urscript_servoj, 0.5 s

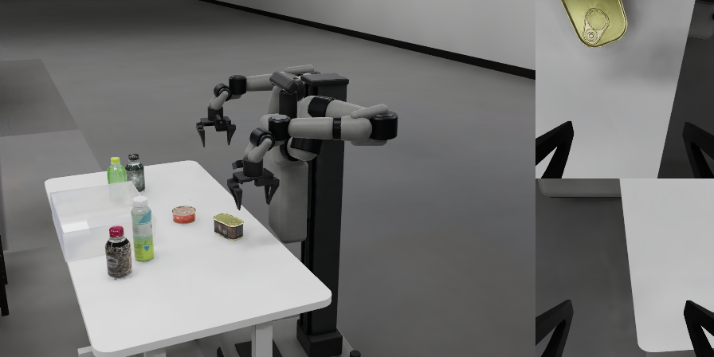R joints -106 130 -91 -149 -1 12 -91, 205 -298 151, 0 0 -100, 100 0 0, 89. L joints -113 116 -99 -149 0 34 -88, 225 269 136, 0 -1 -100, -99 -15 0, 89. Torso joints 469. Base. Camera 680 1877 821, -28 -90 -34, -96 30 0
servoj([-1.8575, 2.2623, -1.5945, -2.6027, -0.0253, 0.2113, -1.5910]) # right
rq_move(2) # right
servoj([-1.9697, 2.0295, -1.7328, -2.6077, 0.0054, 0.5957, -1.5329]) # left
rq_move(3) # left
set_torso([0.469])
set_base([0.000, 0.000, 0.0000])

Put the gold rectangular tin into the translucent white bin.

rq_move(4) # right
servoj([-1.7267, 1.3819, -1.5024, -2.5144, 0.9148, 1.2786, -0.6432]) # left
set_base([0.000, 0.000, -0.0019])
